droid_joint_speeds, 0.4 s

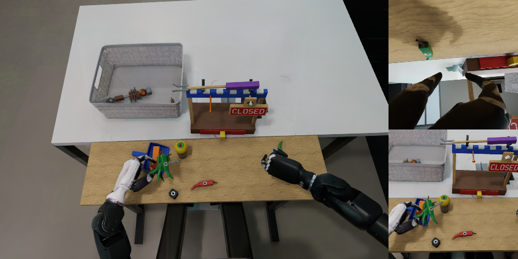R joints -28 -61 51 -10 -98 -6 -16, 435 -254 60, 78 1 -62, 6 100 8, 33, tips 2 88 168, 2 139 186, -10 96 122, -27 101 119, -48 106 117. L joints -7 0 16 -24 38 8 -44, 413 134 95, 33 -81 -49, 93 17 33, 15, tips -4 107 162, -3 144 171, 7 109 114, 24 112 115, 42 111 114. Camera 146 -12 862, 45 2 -89, -4 -100 -4

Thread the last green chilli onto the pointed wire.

[-0.02, -0.01, 0.04, 0.22, -0.04, -0.01, -0.12, 0.58, 0.000, 0.000, 0.000, 0.000, 0.000, 0.000, 0.000, 0.000, 0.000, 0.000, 0.000, 0.000, 0.000, 0.000, 0.000, 0.00, 0.00, 0.00, 0.00, 0.00, 0.00, 0.00, 1.00, 0.000, 0.000, 0.000, 0.000, 0.000, 0.000, 0.000, 0.000, 0.000, 0.000, 0.000, 0.000, 0.000, 0.000, 0.000]
